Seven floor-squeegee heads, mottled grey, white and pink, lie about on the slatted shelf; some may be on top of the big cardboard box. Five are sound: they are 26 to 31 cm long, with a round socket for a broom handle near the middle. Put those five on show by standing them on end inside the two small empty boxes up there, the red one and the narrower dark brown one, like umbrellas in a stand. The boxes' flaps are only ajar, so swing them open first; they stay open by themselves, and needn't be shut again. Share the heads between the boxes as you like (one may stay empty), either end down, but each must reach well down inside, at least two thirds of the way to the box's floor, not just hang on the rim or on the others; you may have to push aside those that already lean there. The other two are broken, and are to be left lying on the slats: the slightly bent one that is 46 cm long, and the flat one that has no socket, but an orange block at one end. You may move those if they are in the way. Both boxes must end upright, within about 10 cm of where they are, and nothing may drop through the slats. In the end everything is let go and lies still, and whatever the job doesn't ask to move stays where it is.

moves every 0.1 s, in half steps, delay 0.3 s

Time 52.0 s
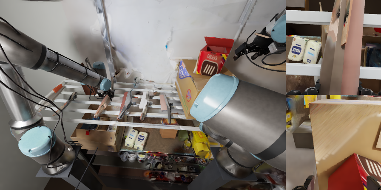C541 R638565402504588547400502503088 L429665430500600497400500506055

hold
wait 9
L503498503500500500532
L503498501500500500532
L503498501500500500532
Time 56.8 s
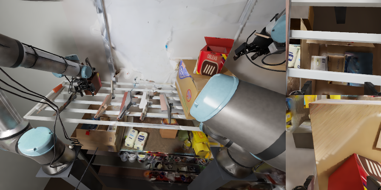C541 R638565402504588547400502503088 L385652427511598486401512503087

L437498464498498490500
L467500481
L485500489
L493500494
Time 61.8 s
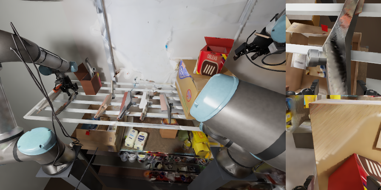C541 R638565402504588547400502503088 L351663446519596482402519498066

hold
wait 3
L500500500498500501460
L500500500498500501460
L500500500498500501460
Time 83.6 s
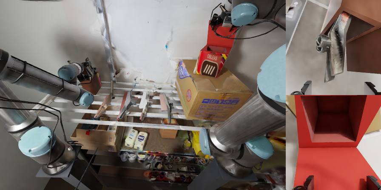C541 R623539450530572563410500543088 L389596458481530594406522474087

R512502525
R511502522
R510502520
R507500519
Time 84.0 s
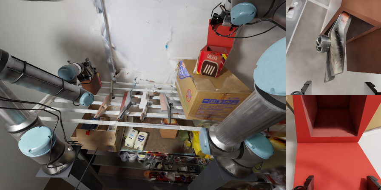C541 R625539454530572563410500543088 L389596458481530594406522474087

R507500517
R506498515
R505498513
R505498513
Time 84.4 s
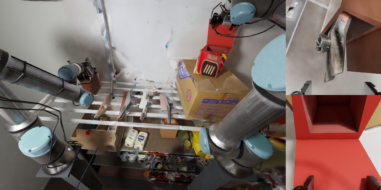C541 R626538456530572563410500543088 L389596458481530594406522474087

R504500511
R504500511
R505502509
R505502509
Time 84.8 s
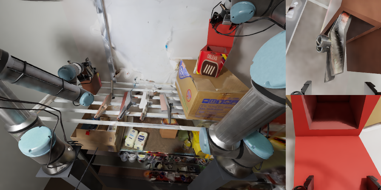C541 R627537458530572563410499543088 L389596458481530594406522474087

R505502507
R503502507
R503502507
R503502507
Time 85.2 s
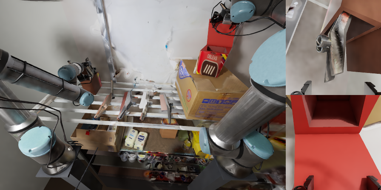C541 R628537459530572563410499543088 L389596458481530594406522474087

R503502507
R503502507
R503502507
R503502507
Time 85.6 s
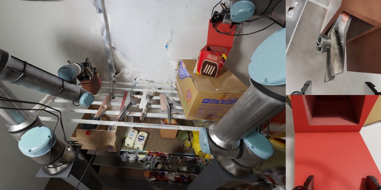C541 R628537460530572563410499543088 L389596458481530594406522474087

R502502506
R501502504
R501504504
R501504502
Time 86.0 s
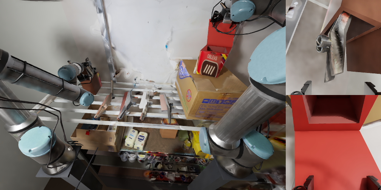C541 R628536460530572563410499543088 L389596458481530594406522474087

R501504502
hold
hold
hold
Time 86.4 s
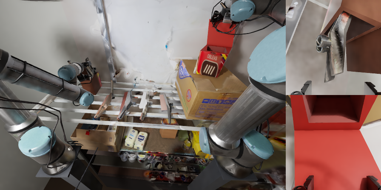C541 R628536461530572563410500543088 L389596458481530594406522474087

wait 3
R488510502496500500500
R457534506485498499500
R411570509467494498500
R362604504449490496500
R321630492434486489500
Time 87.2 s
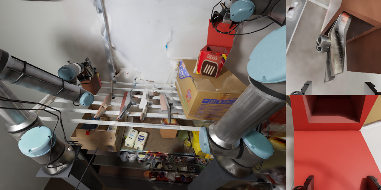C541 R628538461530573562410500543088 L389596458481530594406522474087

R296640476424482482500
R292634461423480474500
R311614451431480471500
R352584455447482473500
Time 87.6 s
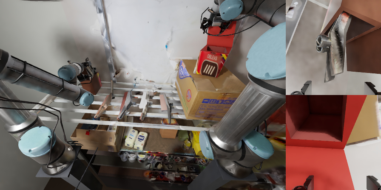C541 R611551462529584546408511538088 L389596458481530594406522474087

R401554466465488481500
R443530479480492488500
R470516488489496494500
R485508495
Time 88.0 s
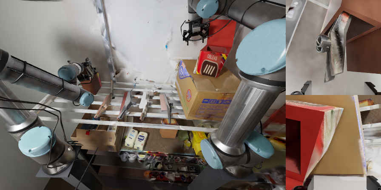C541 R590564456536590524408530525088 L389596458481530594406522474087

R493504498
R496502500
hold
hold
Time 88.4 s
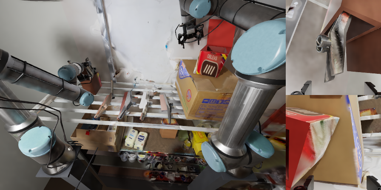C541 R586565455538590521408533522088 L389596458481530594406522474087

R472554505494498500500
R403694505477492500500
R405692505477492502500
R335846472459488499500
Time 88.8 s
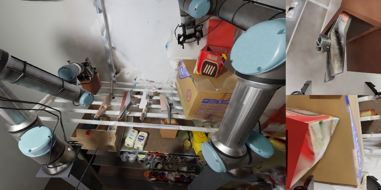C541 R585566455538590520408534522088 L389596458481530594406522474087

R366786468465490499500
R397724467473494497500
R367812412461490494500
R399746423470492494500
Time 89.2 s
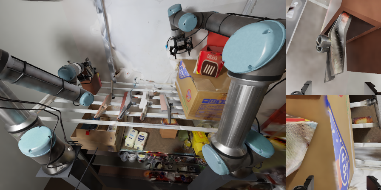C541 R571595455537592510408536514088 L389596458481530594406522474087

R421696434475494497500
R412752388469492493500
R434694408476494494500
R437700393476494492500
